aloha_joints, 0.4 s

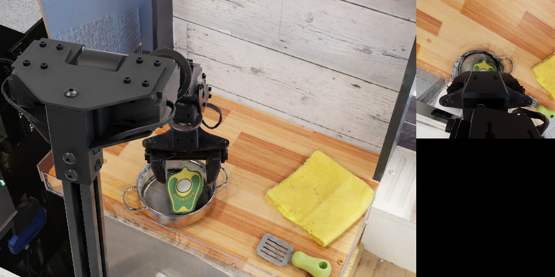R joints 15 10 33 2 45 -16, 265 71 56, 1 1 -100, 49 -87 -1, 50. Camera -162 -193 684, 58 32 -75, 48 -88 0
[0.257, 0.171, 0.579, 0.031, 0.779, -0.272, 0.99]

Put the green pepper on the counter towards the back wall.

[0.260, 0.181, 0.579, 0.027, 0.774, -0.238, 0.99]
